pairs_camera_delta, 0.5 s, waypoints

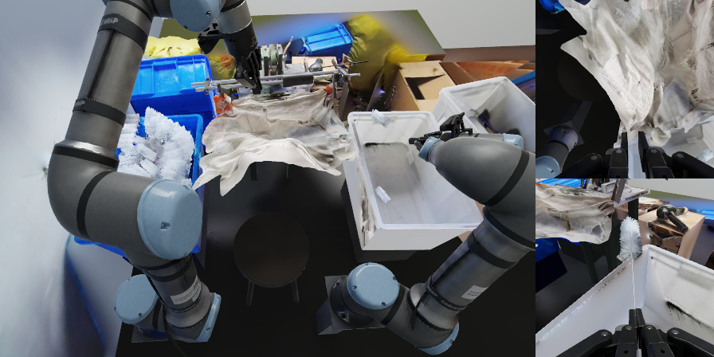R 549 -142 1104, -55 -16 82, 74 -55 38, 4. L -29 -244 783, 26 60 76, 29 -80 53, 15. Camera 994, -1 -55 -83

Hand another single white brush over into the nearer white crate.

R: position x=+83 y=+84 z=+10 rotation rx=+4.4 ry=+2.6 rz=+6.8 grip=-3 | L: position x=+0 y=+0 z=+0 rotation rx=+0.1 ry=+0.0 rz=+0.0 grip=+1
